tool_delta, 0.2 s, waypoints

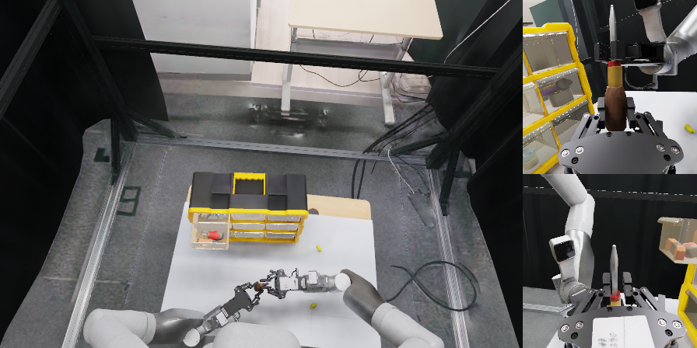R 37 1122 223, -97 -25 -6, -4 -10 99, 15. L 12 1184 219, 80 -31 51, 58 22 -79, 24. Camera 1346, 2 87 49, 100 -2 0

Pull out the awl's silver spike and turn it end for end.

R499498500500500501485 L500500500500500500476
